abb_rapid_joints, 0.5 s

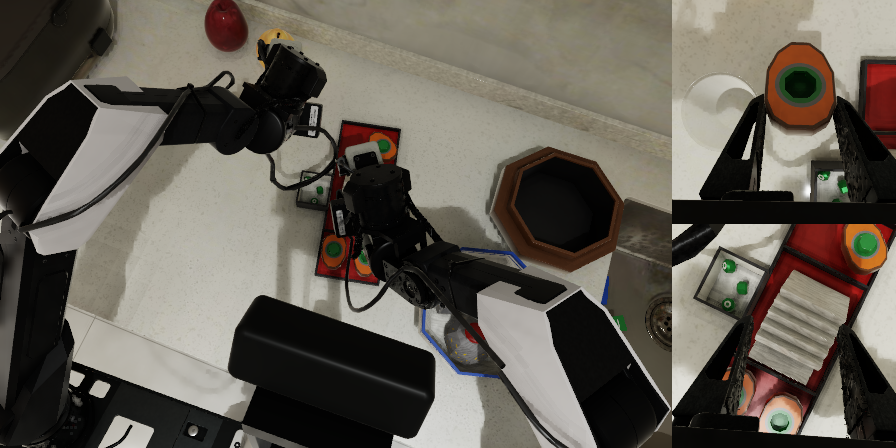R joints 49 124 -80 -11 -21 3, 398 38 108, 59 35 -73, 51 -86 0, 50. L joints -25 119 -87 8 26 -23, 493 183 110, 59 10 -80, 16 -99 0, 40. Camera 156 0 781, 27 8 -96, 32 -95 1
T_ROB_R: MoveAbsJ [49.3,124.0,-80.3,-11.2,-21.4,2.8], vmax, fine, tool0;
T_ROB_R: g_MoveTo 50.4;
T_ROB_L: MoveAbsJ [-24.5,118.5,-86.5,7.7,26.2,-23.2], vmax, fine, tool0;
T_ROB_L: g_MoveTo 40.1;

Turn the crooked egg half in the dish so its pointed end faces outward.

T_ROB_R: MoveAbsJ [38.4,131.5,-98.9,-0.8,-1.9,-13.7], vmax, fine, tool0;
T_ROB_R: g_MoveTo 51.4;
T_ROB_L: MoveAbsJ [-24.2,118.3,-86.2,7.3,25.9,-22.7], vmax, fine, tool0;
T_ROB_L: g_MoveTo 36.3;
